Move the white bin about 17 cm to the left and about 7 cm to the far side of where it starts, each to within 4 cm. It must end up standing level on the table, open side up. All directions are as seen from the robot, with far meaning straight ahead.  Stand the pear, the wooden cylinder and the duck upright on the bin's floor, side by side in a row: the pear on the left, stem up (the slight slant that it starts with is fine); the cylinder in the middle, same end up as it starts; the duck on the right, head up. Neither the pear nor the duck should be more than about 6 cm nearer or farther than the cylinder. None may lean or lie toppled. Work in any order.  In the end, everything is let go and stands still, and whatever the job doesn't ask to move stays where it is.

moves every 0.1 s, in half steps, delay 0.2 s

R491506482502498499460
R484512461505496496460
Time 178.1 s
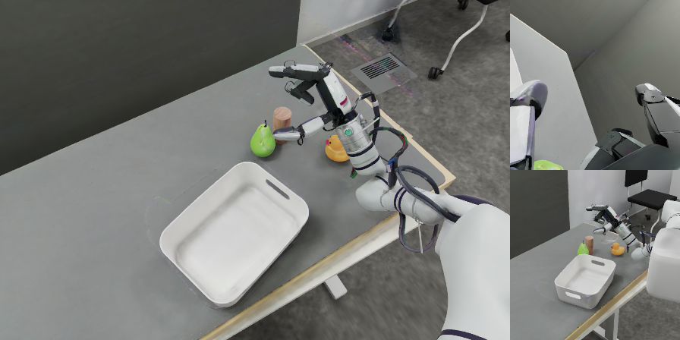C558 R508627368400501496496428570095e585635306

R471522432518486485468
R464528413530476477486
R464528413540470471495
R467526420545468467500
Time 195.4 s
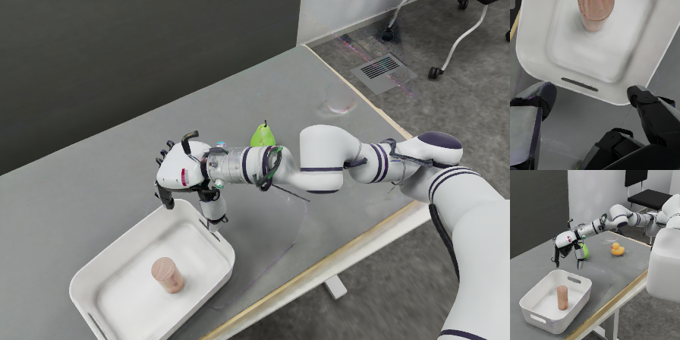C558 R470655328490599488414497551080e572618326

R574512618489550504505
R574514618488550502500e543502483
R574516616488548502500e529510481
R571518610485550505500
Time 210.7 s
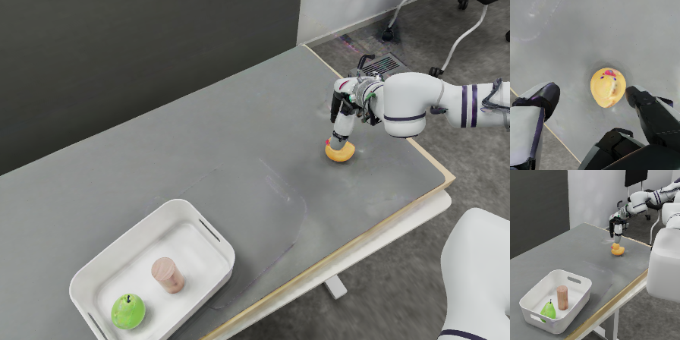C558 R551665381498599485510515598073e600580323

R501512497
hold
hold
hold
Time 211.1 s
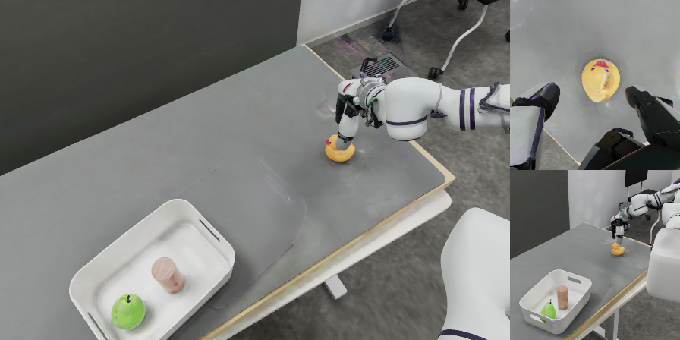C558 R550667382498599486509514599073e600582323

R501516502500502500500
R499532503500506500500
R499550496498512501500
R494556496499516504500
R492546496499512504500
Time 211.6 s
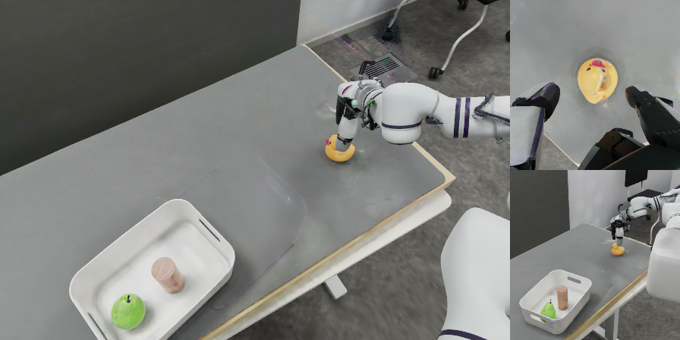C558 R551673382499599487513513598073e601593321

R494534496499506503500
R496516499499502503460
R498504501500502500460
R498500501500500500460
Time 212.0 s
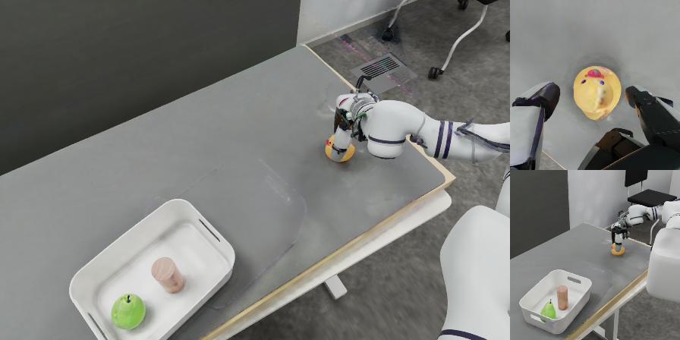C558 R551679382498599487517514598061e600603320

R498500501500500500460
R500500500500500500466
R500500500500500500466
R500500500500500500466
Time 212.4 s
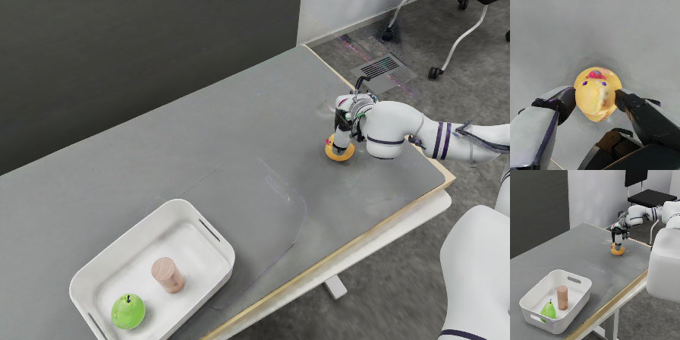C558 R550679382498599487517513598038e600604320

R495480498
R492462496
R460432489
R436418476
R400418464500486506490
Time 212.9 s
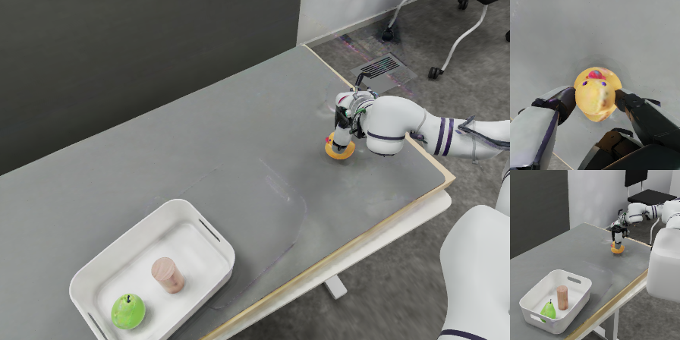C558 R549672380500599486518514597038e597604322

R386428456500472506490
R377436453500458506490
R376442451499450504490
R375448449499446504490
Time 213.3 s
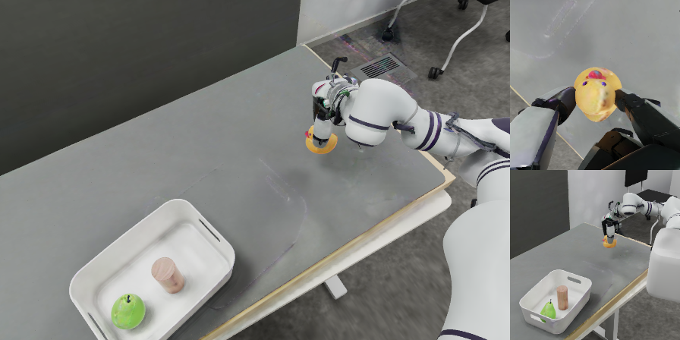C558 R529658372502599486499514599038e588609325

R375450449500446506490
R374454445500444506490
R377456442499444504490
R391462420499446504490
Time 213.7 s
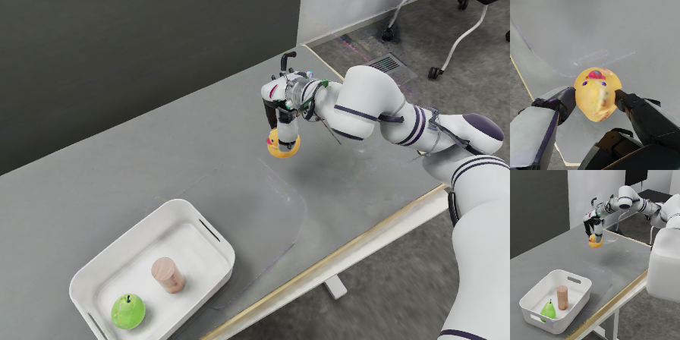C558 R506649362507599488461514591038e576611329

R405464402499446504490
R415470393499444503490
R415474393499444503490e431510497
R414484391499444503490e427514492
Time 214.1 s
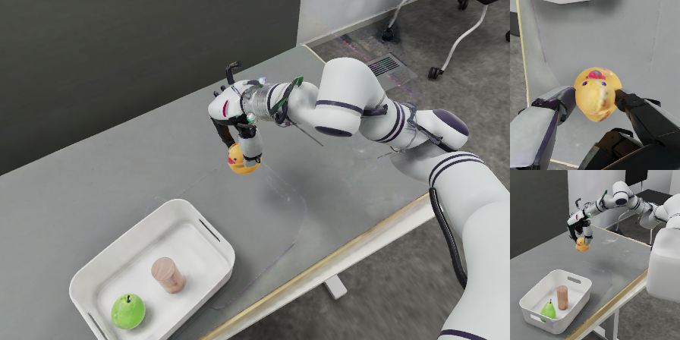C558 R487643344511599490430514569038e564611330

R413494387497444503490
R418520391499444503490
R420538397499444503490
R444578420496454499490
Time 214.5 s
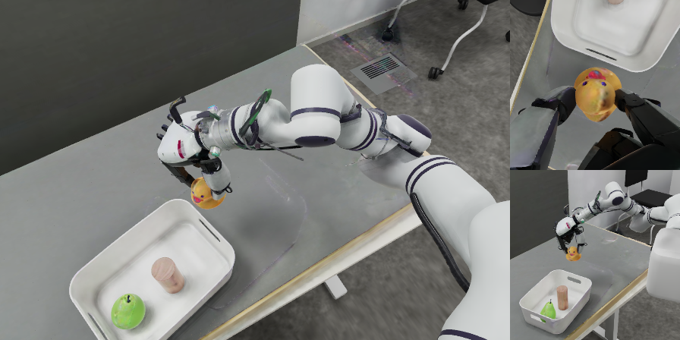C558 R470642323512599496408513536038e553614328

R461606444496462499490
R484616474497480499490
R495608485496494499490
R501588497
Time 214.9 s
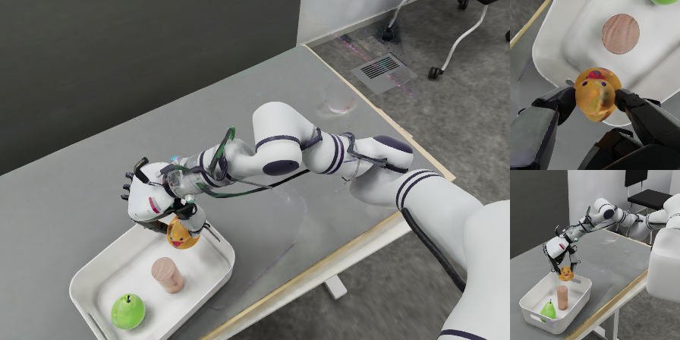C558 R461661312513599499401513509038e550621324

R501574496
R499550498e509528478
R501534497e506522481
R499516496
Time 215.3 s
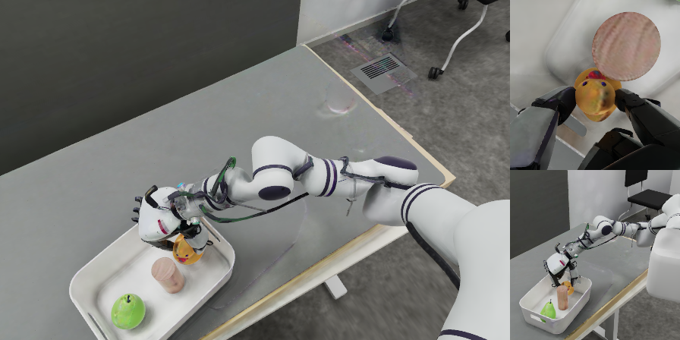C558 R462676312514599499401514509038e554628320

R499506496
hold
hold
hold
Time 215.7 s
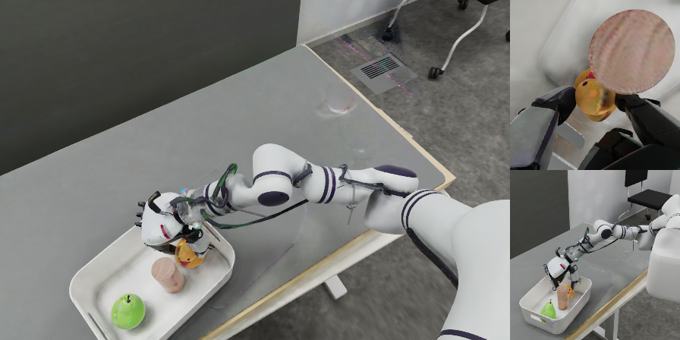C558 R462678311514599499401514509038e555630318

R498498501500500500524
R498498501500500500524
R498498501500500500520
R500500500500500500512
R500500500500500500508
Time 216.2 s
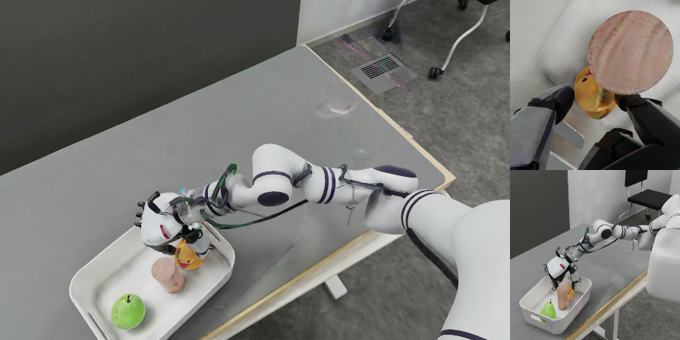C558 R461678311514599499401514509048e554630318

R500500500500500500506
R500500500500500500505
R500500500500500500505
R500482500
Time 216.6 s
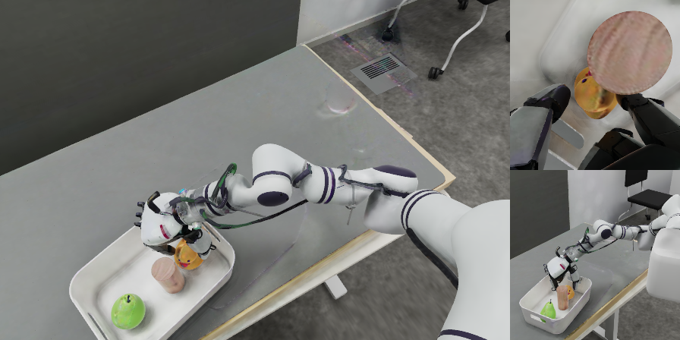C558 R461678311514599499401514509052e554629318

R500466500
R499432503
R501408502
R498388513
R497382522
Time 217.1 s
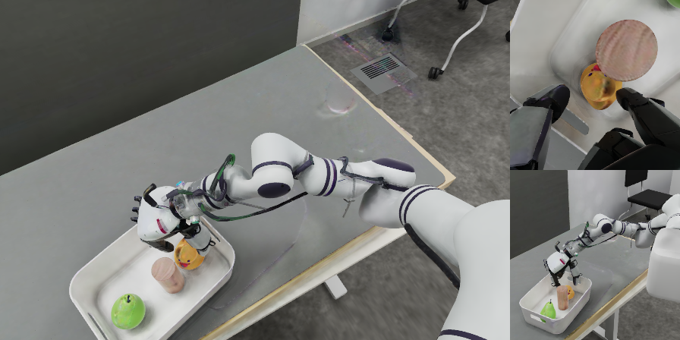C558 R462666311514599498401514509052e551625321

R499398549
R499418568
R503448567
R500466553
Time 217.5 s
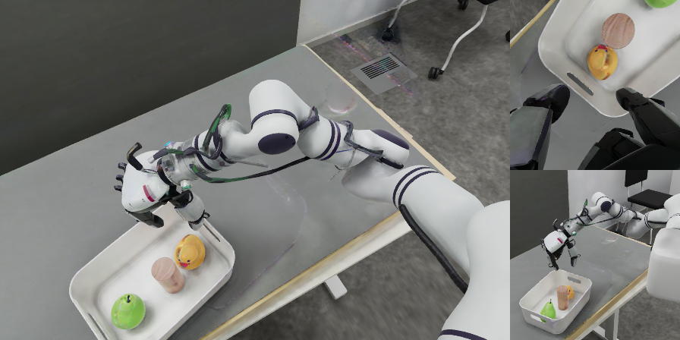C558 R461645321513599499401513508052e546614327

R501486527
R501494510
hold
hold
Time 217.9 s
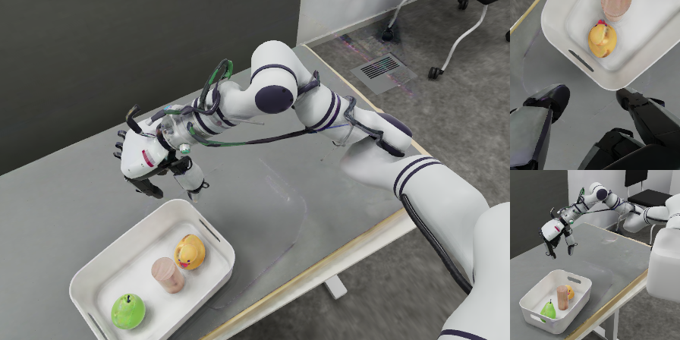C558 R461642325514599499401514509052e546611329

hold
hold
hold
hold
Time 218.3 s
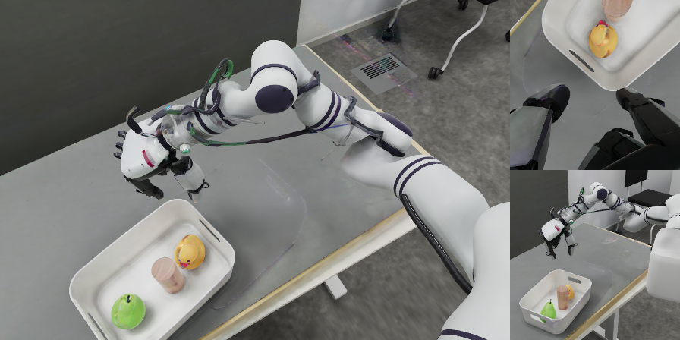C558 R461642326514599499401514509052e546611329

hold
hold
hold
hold
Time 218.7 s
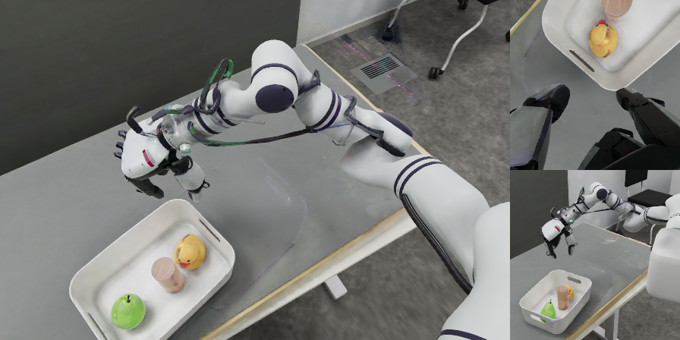C558 R461642326514599499401514509052e546611329

hold
hold
hold
hold
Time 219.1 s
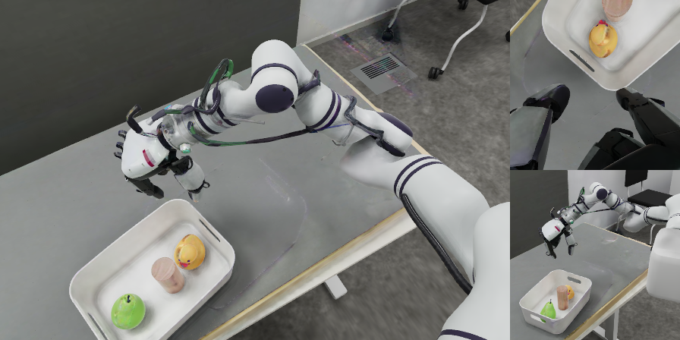C558 R461642326514599499401514509052e546610329

done
